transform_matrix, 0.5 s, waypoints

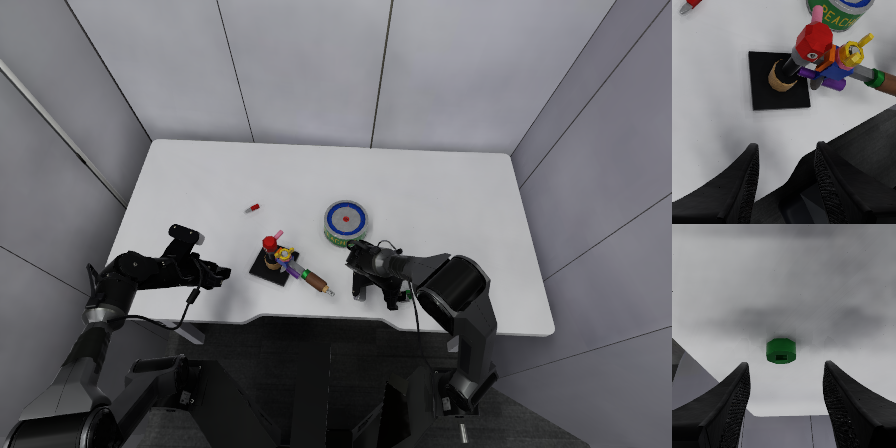R 234 -210 41, -1 -57 -82, 100 -3 1, 48. L 215 230 178, 37 -44 -82, -40 -87 29, 36. Camera -89 -22 936, 50 -1 -87, 2 -100 2
right matrix: 0.030 0.999 -0.013 0.234 0.824 -0.032 -0.566 -0.210 -0.566 0.006 -0.825 0.041; gripper: 0.048
left matrix: 0.838 -0.402 0.370 0.215 -0.223 -0.869 -0.441 0.230 0.499 0.287 -0.818 0.178; gripper: 0.036

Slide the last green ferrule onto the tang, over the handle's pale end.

right matrix: 0.027 0.999 -0.020 0.232 0.815 -0.034 -0.579 -0.213 -0.579 -0.001 -0.815 0.040; gripper: 0.049
left matrix: 0.844 -0.392 0.366 0.215 -0.213 -0.871 -0.443 0.230 0.493 0.296 -0.818 0.178; gripper: 0.035
